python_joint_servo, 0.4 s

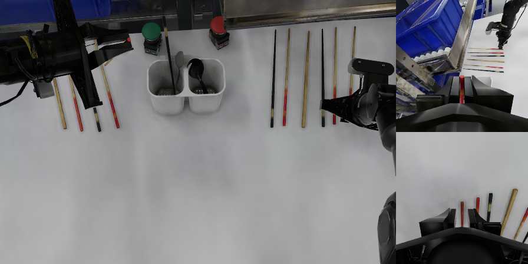R joints -6 126 -88 0 43 3, 471 -348 35, 26 -3 -96, 15 99 1, 20. L joints -9 110 -114 -53 65 -94, 462 84 355, 43 -77 -47, -89 -28 -35, 5. Camera 108 -30 1019, 31 0 -95, 1 -100 0
right.servo_j([-0.099, 2.203, -1.528, 0.002, 0.747, 0.047])
right.gripper.move(0.020)
left.servo_j([-0.154, 1.925, -1.988, -0.919, 1.135, -1.643])
left.gripper.move(0.005)

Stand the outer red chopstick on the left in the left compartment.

right.gripper.move(0.019)
left.servo_j([-0.190, 2.036, -2.090, -1.212, 1.088, -1.832])
left.gripper.move(0.000)
